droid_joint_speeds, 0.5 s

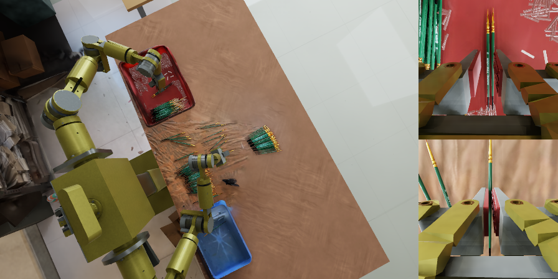R joints -53 112 -154 67 11 -97 -108, 506 -54 25, 24 -2 -97, -10 -100 0, 4. L joints -125 -41 142 -113 -67 101 122, 347 464 61, -20 -2 -98, -12 99 0, 15. Camera 426 -26 1287, 4 7 -100, 89 -46 0

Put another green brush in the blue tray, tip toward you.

[0.07, 0.02, 0.04, 0.08, 0.04, -0.13, 0.00, 1.00, -0.17, 0.02, 0.03, -0.01, -0.14, 0.07, -0.04, 0.79]
